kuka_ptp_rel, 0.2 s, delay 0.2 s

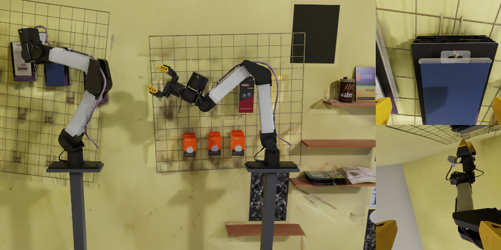R joints 80 98 55 67 4 106, 96 86 551, 23 88 42, -21 46 -86, 76. L joints 72 57 71 -23 72 8, 220 565 631, 100 0 -5, 0 -100 1, 93. Camera -1370 -4 667, 98 -4 -21, -3 -100 1

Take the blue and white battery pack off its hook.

R: PTP_REL {A1 0.44, A2 1.54, A3 1.55, A4 1.41, A5 0.33, A6 0.58}
L: PTP_REL {A1 0.11, A2 -0.02, A3 -0.01, A4 -0.05, A5 0.12, A6 0.06}
L: GRIP(94.0)
